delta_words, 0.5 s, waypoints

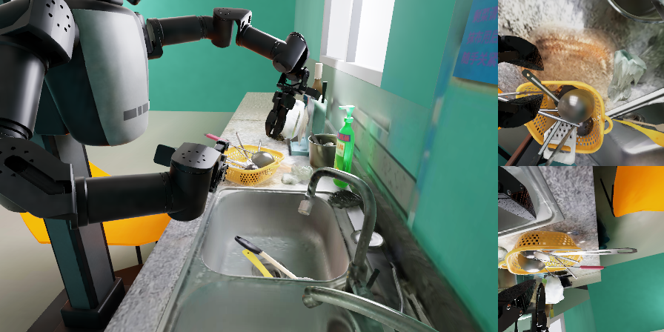R -84 342 825, 7 35 93, 28 -91 32, 92. L 86 328 1109, -36 89 -27, -55 -44 -71, 39. Camera 625, 0 38 92, 100 0 0

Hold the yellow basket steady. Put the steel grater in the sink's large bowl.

R right 1 near 1 tipaway 0 L left 7 down 43 near 17 tipaway 0 open 1
